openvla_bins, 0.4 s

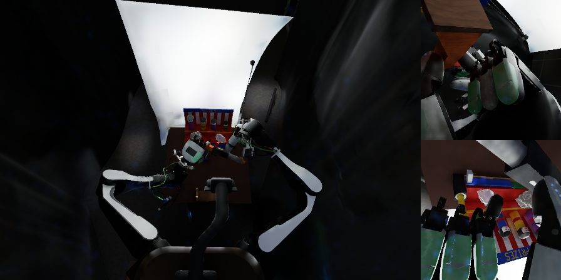R 95 31 1078, -87 25 43, -33 34 -88, 42, tips 46 106 69, 47 39 75, 21 76 6, 35 74 -11, 48 72 -25. L -14 37 1101, 82 -1 57, 29 -85 -44, 20, tips 31 -93 72, 31 -46 74, 20 -73 13, 36 -71 1, 49 -73 -16. Camera 1123, 1 -54 -84

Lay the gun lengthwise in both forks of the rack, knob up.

115 136 132 127 119 130 135 128 128 128 128 128 128 128 128 128 128 128 128 128 128 128 128 128 128 128 128 128 0 128 128 128 128 128 128 128 128 128 128 128 128 128 128 128
